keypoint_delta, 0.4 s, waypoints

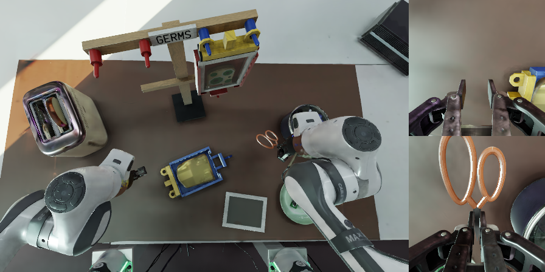R 311 653 55, 2 100 0, 63 -1 78, 9. L -247 670 -54, 0 100 0, 92 0 39, 36. Camera 763, 2 99 15, 100 -2 0

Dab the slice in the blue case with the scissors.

R499495493501500506491500493 L500500500495500498504500502
